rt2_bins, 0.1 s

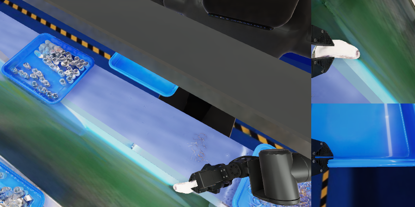R -203 -486 -18, 23 27 -93, -8 -95 -30, 3. L 347 104 39, 33 -36 -87, -75 -66 -1, 23. Camera 452 -5 867, -37 -19 -91, -45 89 0

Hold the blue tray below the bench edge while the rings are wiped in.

0 132 127 118 128 129 129 255 126 128 128 129 129 123 234
